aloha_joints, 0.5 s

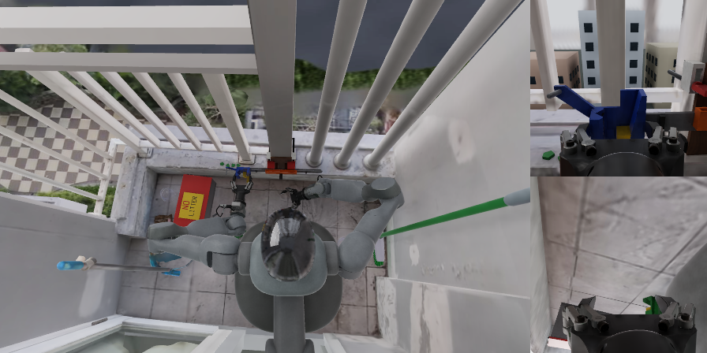R joints 5 56 -93 84 -145 -12 19, 311 34 137, -12 72 -68, -96 -27 -11, 84. L joints 42 -26 54 -114 -45 -29 -61, 427 241 302, 96 -1 -27, -1 -100 0, 72. Camera -11 6 1834, 26 7 -96, 4 -100 -7
[0.736, -0.448, 0.947, -1.990, -0.777, -0.503, -1.066, 0.75, 0.091, 0.982, -1.628, 1.463, -2.528, -0.217, 0.333, 0.87]

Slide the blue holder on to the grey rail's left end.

[0.738, -0.501, 0.942, -1.996, -0.753, -0.460, -1.108, 0.32, 0.091, 0.982, -1.628, 1.463, -2.528, -0.217, 0.333, 0.87]
